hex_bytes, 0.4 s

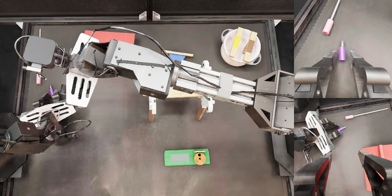R -198 501 153, -65 76 8, 12 0 99, 46. L -319 687 156, -24 71 67, 94 0 34, 22. Camera 705, -1 98 20, 100 1 0

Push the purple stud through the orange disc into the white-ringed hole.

7FE80080380080080034B7CF805833800800800A00
